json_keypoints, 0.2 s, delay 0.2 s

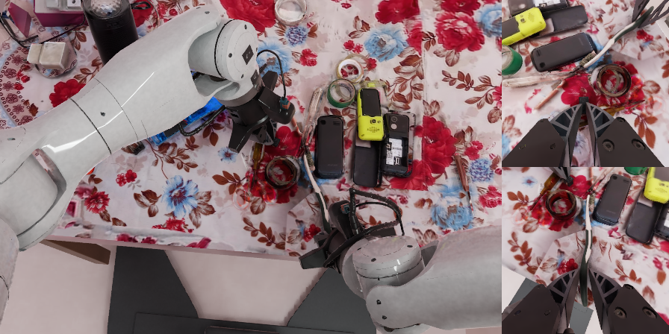R 252 -141 11, 38 17 -91, 41 -91 0, 15. L 419 -23 13, -12 -33 -93, -94 35 0, 14. Camera 107 -18 840, 29 3 -96, 9 -100 0
{"right": {"points": [205.7, -161.7, 120.2, 244.8, -125.2, 11.4, 258.8, -156.8, 11.3]}, "left": {"points": [434.3, 17.1, 124.8, 403.4, -16.9, 12.6, 435.5, -28.8, 12.6]}}

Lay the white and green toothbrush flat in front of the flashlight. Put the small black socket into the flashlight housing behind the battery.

{"right": {"points": [208.6, -164.4, 151.9, 248.0, -131.1, 43.1, 257.5, -148.7, 43.0]}, "left": {"points": [433.4, 23.4, 159.3, 406.5, -12.0, 47.4, 424.8, -20.2, 47.4]}}
